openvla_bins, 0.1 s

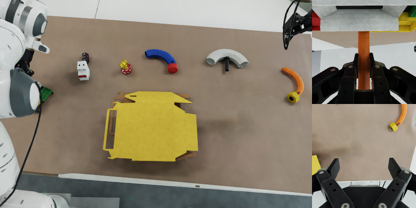R 447 -188 744, 0 44 90, 100 9 -4, 87. L -585 -79 985, -37 91 17, 90 40 -18, 19. Camera 965, 2 -43 -90

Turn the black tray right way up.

128 128 128 128 128 128 255 128 128 128 128 128 128 0
